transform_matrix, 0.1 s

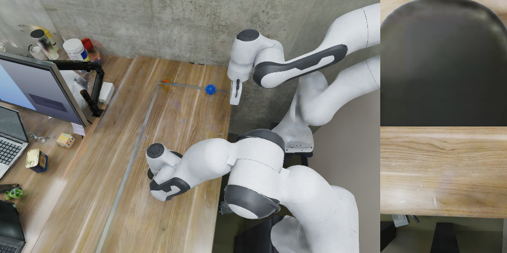R 323 -240 316, -1 0 -100, 2 -100 0, 78. L 585 86 15, 0 0 -100, -7 -100 0, 78. Camera 389 402 1016, 10 -53 -84, -98 -20 0
right matrix: 1.000 0.022 -0.008 0.323 0.022 -1.000 0.004 -0.240 -0.008 -0.005 -1.000 0.316; gripper: 0.078
left matrix: 0.998 -0.069 0.001 0.585 -0.069 -0.998 0.001 0.086 0.001 -0.001 -1.000 0.015; gripper: 0.078

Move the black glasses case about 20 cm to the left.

left gripper: 0.072
